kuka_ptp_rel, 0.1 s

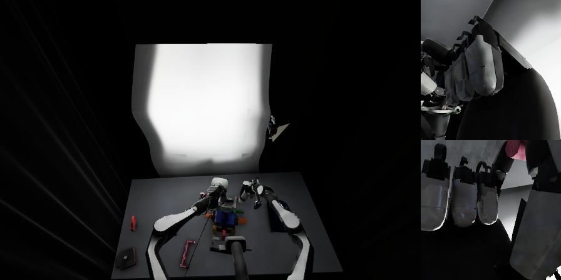R joints -35 -93 125 -132 18 118, 566 -143 27, -19 76 -63, -87 17 46, 15, tips 31 95 74, 33 54 78, 25 75 10, 40 75 -2, 55 74 -17. L joints 18 -99 94 -116 -31 163, 553 -38 92, -14 -67 -73, 99 -14 -7, 13, tips 36 -93 67, 34 -53 69, 16 -73 11, 31 -72 -3, 44 -72 -18. Camera -56 55 1193, 70 -2 -71, -4 -100 -2

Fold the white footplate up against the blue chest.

R: PTP_REL {A1 0.23, A2 -0.02, A3 0.12, A4 -0.14, A5 0.38, A6 0.19}
R: GRIP(0.0)
L: PTP_REL {A1 -1.01, A2 2.41, A3 -4.37, A4 1.80, A5 -2.17, A6 0.15}
L: GRIP(19.2)
